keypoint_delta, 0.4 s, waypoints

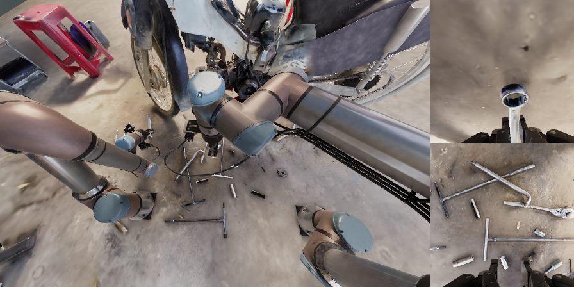R -27 477 200, 1 100 0, 9 0 100, 32. L -536 743 454, -16 71 69, -97 0 -23, 14. Camera 782, -5 91 41, 100 6 0

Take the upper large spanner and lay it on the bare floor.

R500500500501500505500500496 L488520498508498502479498497
